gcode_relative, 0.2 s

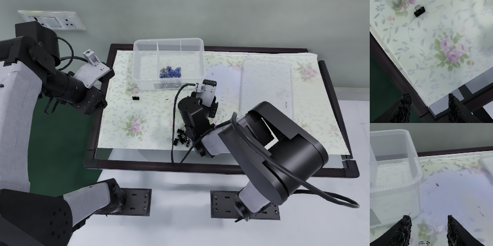R 366 -74 81, 93 -19 -30, -20 -98 -1, 34. L 258 236 187, 24 -16 -96, -58 -82 0, 36. Camera 6 -13 662, 38 1 -93, 3 -100 0

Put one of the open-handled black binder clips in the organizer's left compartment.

T1 G91 G1 X-4.8 Y-10.8 Z5.8 A-0.1 B6.2 C5.4 S34.5
T2 G91 G1 X-5.3 Y-27.9 Z-12.5 A1.9 B2.8 C-8.0 S36.3
